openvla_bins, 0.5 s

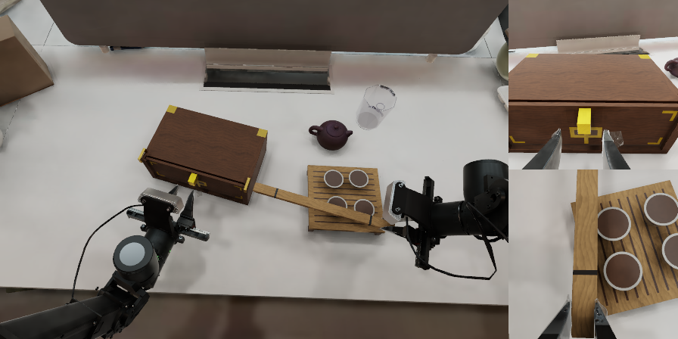R 271 109 654, -56 20 81, 30 -86 42, 20. L -149 52 687, 29 -76 58, 95 27 -13, 31. Camera 750, 0 -44 -90

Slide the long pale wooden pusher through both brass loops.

128 128 128 128 128 128 0 118 149 53 72 113 136 92
